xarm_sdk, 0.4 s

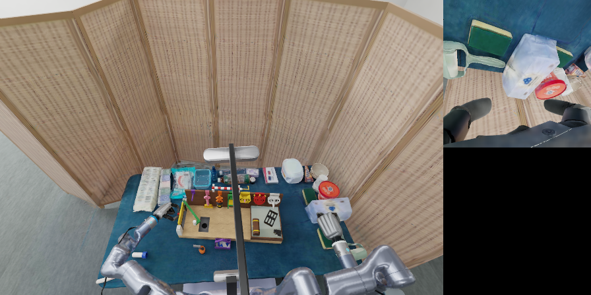R 310 -492 252, 41 -40 -82, 87 45 21, 62, tips -15 88 131, -23 143 135, -28 81 85, -45 82 78, -63 85 72. L 466 266 100, -10 -85 -51, 99 -11 -1, 11, tips -6 95 113, 14 112 143, 16 84 79, 34 90 74, 51 88 66. Camera -105 22 1252, 69 -2 -73, -5 -100 -2
right.set_servo_cartesian([310.1, -492.1, 251.9, 165.9, 32.3, 109.8])
right.set_gripper_position(501)
right.move_thumb(-15.2, 88.1, 131.0)
right.move_index(-22.9, 143.2, 134.9)
right.move_middle(-28.2, 81.5, 85.3)
right.move_ring(-45.0, 82.3, 77.6)
right.move_little(-63.1, 85.1, 72.5)
left.set_servo_cartesian([466.1, 265.9, 99.8, -178.6, 59.2, 84.9])
left.set_gripper_position(94)
left.move_thumb(-6.1, 95.0, 113.4)
left.move_index(14.3, 112.3, 143.3)
left.move_middle(16.2, 84.1, 79.2)
left.move_ring(34.1, 89.5, 73.6)
left.move_little(51.4, 87.7, 66.4)

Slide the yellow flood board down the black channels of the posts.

right.set_servo_cartesian([310.0, -492.4, 251.9, 165.9, 32.3, 109.8])
right.set_gripper_position(551)
right.move_thumb(-15.1, 88.5, 130.6)
right.move_index(-22.9, 142.7, 134.9)
right.move_middle(-28.1, 81.5, 85.3)
left.set_servo_cartesian([465.3, 265.7, 81.0, -178.6, 59.1, 84.7])
left.set_gripper_position(0)
left.move_index(14.3, 112.1, 143.2)
